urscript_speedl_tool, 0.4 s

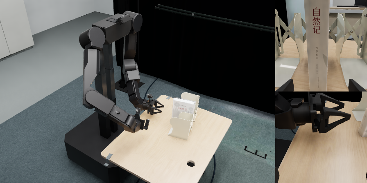R 27 1116 1311, 41 33 85, 90 0 -43, 97. L 172 1158 1473, 94 -2 -35, -35 -1 -94, 61. Base. Camera 1259, 0 56 83, 100 0 0

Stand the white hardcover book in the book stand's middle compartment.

speedl(in_tool([0.000, 0.000, 0.000, 0.00, 0.00, 0.00]), a=5) # right
rq_move(5) # right
speedl(in_tool([0.014, 0.001, -0.027, 0.00, 0.00, 0.00]), a=5) # left
rq_move(97) # left
set_base([0.000, 0.000, 0.000])
